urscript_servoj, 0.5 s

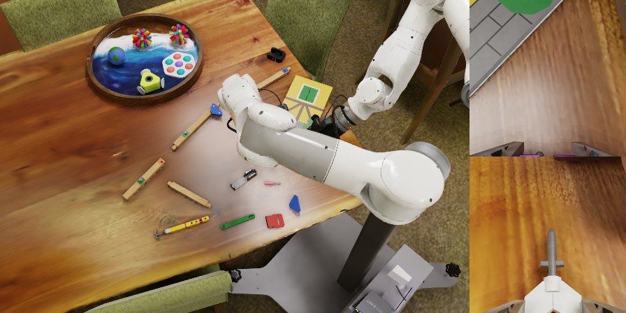R joints 10 -57 -60 -122 88 -8 -24, 329 27 20, 34 59 -73, 87 -50 -1, 27. L joints -5 -67 43 -68 -48 -12 -56, 417 40 26, -25 -42 -87, -86 50 0, 24. Camera -33 693 1204, 36 -36 -86, -71 -70 0
servoj([0.1692, -0.9998, -1.0540, -2.1313, 1.5348, -0.1452, -0.4142]) # right
rq_move(171) # right
servoj([-0.0845, -1.1757, 0.7420, -1.1878, -0.8457, -0.2114, -0.9694]) # left
rq_move(180) # left

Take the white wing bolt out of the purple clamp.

servoj([0.1556, -1.0063, -1.0544, -2.1183, 1.5296, -0.1503, -0.4173]) # right
rq_move(255) # right
servoj([-0.0721, -1.1836, 0.7408, -1.1753, -0.8448, -0.2162, -0.9613]) # left
rq_move(255) # left
